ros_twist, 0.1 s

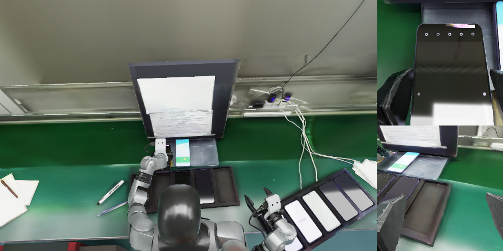R 168 -276 171, 88 39 -26, 39 -92 -7, 80. L 409 119 51, 62 3 -78, 2 -100 -2, 75. Camera -113 -19 1086, 56 1 -83, -1 -100 -2

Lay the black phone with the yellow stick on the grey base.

right_twist: {linear: {x: 0.000, y: 0.000, z: 0.000}, angular: {x: 0.00, y: 0.00, z: 0.00}}
right_gripper: {position: 0.080}
left_twist: {linear: {x: 0.010, y: -0.003, z: -0.007}, angular: {x: -0.02, y: 0.07, z: -0.03}}
left_gripper: {position: 0.034}
